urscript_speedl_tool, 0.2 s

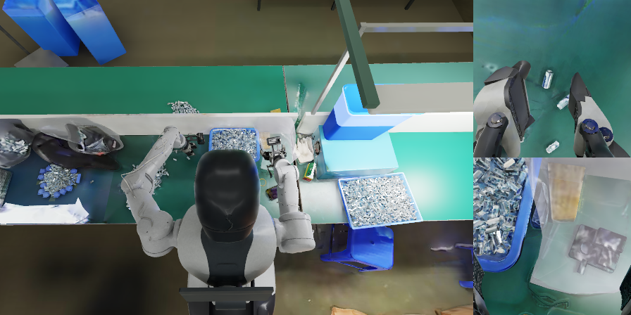R 193 1130 504, -16 59 79, 98 2 18, 121. L -269 1268 547, 27 96 8, 27 0 -96, 30. Camera 1319, 0 93 37, 100 0 0

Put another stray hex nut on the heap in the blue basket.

speedl(in_tool([0.000, 0.000, 0.000, 0.00, 0.00, 0.00]), a=5) # right
rq_move(0) # right
speedl(in_tool([-0.025, 0.001, 0.017, -0.02, -0.03, 0.01]), a=5) # left
rq_move(192) # left
